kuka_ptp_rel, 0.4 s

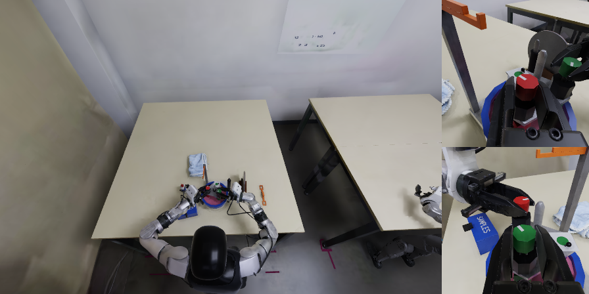R joints -47 -44 30 7 54 11 45, 335 -13 170, 30 95 -5, 95 -30 -2, 22. L joints -55 70 -61 -14 -72 -5 -1, 353 44 171, 67 -73 -14, -74 -67 -4, 21. Camera -65 -41 1072, 62 1 -79, 0 -100 -2

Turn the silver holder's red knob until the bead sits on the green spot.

R: PTP_REL {A1 0.00, A2 -0.02, A3 0.00, A4 -0.19, A5 -0.14, A6 0.08, A7 -0.21}
R: GRIP(0.0)
L: PTP_REL {A1 1.18, A2 -5.09, A3 -0.94, A4 -11.22, A5 3.09, A6 3.94, A7 31.04}
L: GRIP(0.0)
